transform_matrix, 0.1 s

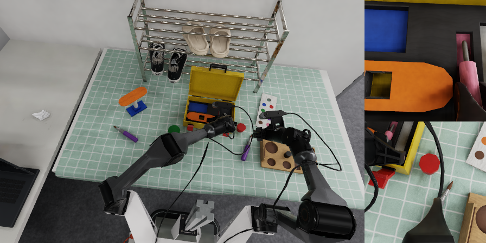R 318 -276 147, 52 12 -85, 24 -97 1, 56. L 418 -112 30, 55 -2 -84, -4 -100 -1, 16. Camera -117 40 910, 50 3 -87, 11 -99 3
right matrix: 0.822 0.235 0.519 0.318 0.202 -0.972 0.120 -0.276 0.533 0.006 -0.846 0.147; gripper: 0.056
left matrix: 0.834 -0.043 0.550 0.418 -0.041 -0.999 -0.016 -0.112 0.550 -0.009 -0.835 0.030; gripper: 0.016

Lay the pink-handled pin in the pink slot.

left matrix: 0.816 -0.051 0.576 0.427 -0.035 -0.999 -0.040 -0.112 0.577 0.013 -0.816 0.044; gripper: 0.000
